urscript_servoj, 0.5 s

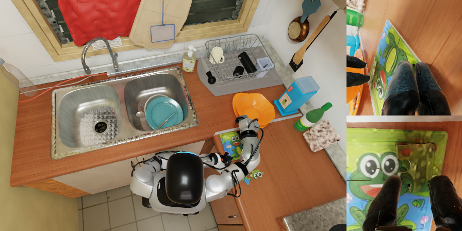R joints -83 -66 84 37 45 74 46, 304 -329 27, 12 -7 -99, 26 -96 10, 28. L joints -56 -17 -79 21 18 25 -13, 188 -261 13, 22 -88 -43, -47 29 -84, 0. Camera -118 26 1010, 47 2 -88, 7 -100 2
servoj([-1.4483, -1.1547, 1.4668, 0.6497, 0.7922, 1.2925, 0.7986]) # right
rq_move(164) # right
servoj([-0.9804, -0.3006, -1.3769, 0.3715, 0.3060, 0.4417, -0.2242]) # left
rq_move(255) # left

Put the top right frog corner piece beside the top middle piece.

servoj([-1.4256, -1.1944, 1.4204, 0.5689, 0.8342, 1.3456, 0.7112]) # right
rq_move(162) # right
servoj([-0.9660, -0.2815, -1.4024, 0.3912, 0.2874, 0.4675, -0.2750]) # left
